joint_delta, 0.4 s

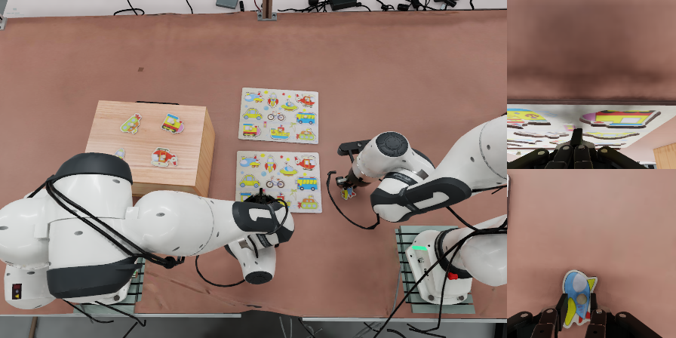R joints 25 2 22 -167 -3 168 42, 220 -274 26, -1 0 -100, 13 -99 0, 29. L joints -86 31 1 -128 79 128 26, 202 33 20, 78 -2 -62, 2 100 -1, 0. Camera -52 39 1041, 31 2 -95, 0 -100 -2

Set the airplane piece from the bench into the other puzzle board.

R506527471504429527541501 L508535499520499520499499
